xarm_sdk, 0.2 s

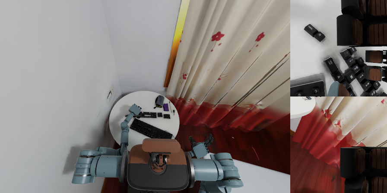R 276 -411 142, 78 1 -62, -4 100 -2, 144, tips -79 -43 124, -125 -204 92, -100 -217 86, -14 -82 62, 6 -92 53. L 573 163 49, -1 29 -96, 100 -8 -4, 42, tips -73 76 106, -77 127 113, -55 141 112, -12 82 61, 8 92 54. Camera -103 67 1176, 64 1 -77, 3 -100 1
right.set_servo_cartesian([276.4, -410.7, 141.7, -177.8, 51.5, -176.2])
right.set_gripper_position(846)
right.move_thumb(-78.6, -42.5, 123.7)
right.move_index(-125.1, -203.5, 92.2)
right.move_middle(-100.4, -217.0, 86.5)
right.move_ring(-14.2, -81.8, 61.7)
right.move_little(5.5, -91.8, 52.7)
left.set_servo_cartesian([573.3, 163.3, 49.1, -177.7, -16.8, 84.9])
left.set_gripper_position(245)
left.move_thumb(-72.7, 76.3, 106.0)
left.move_index(-77.1, 127.2, 112.6)
left.move_middle(-55.1, 141.1, 112.1)
left.move_ring(-12.1, 82.2, 60.7)
left.move_little(8.3, 92.0, 53.9)

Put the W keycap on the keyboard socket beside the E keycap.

right.set_gripper_position(844)
right.move_thumb(-78.6, -42.7, 123.6)
right.move_index(-125.5, -204.1, 91.5)
right.move_middle(-100.7, -217.4, 86.0)
left.set_servo_cartesian([573.3, 163.3, 49.1, -177.7, -16.7, 84.9])
left.set_gripper_position(261)
left.move_thumb(-72.8, 76.4, 105.9)
left.move_index(-76.9, 126.7, 112.5)
left.move_middle(-54.9, 140.7, 112.0)
left.move_ring(-12.1, 82.3, 61.0)
left.move_little(8.3, 91.9, 53.8)
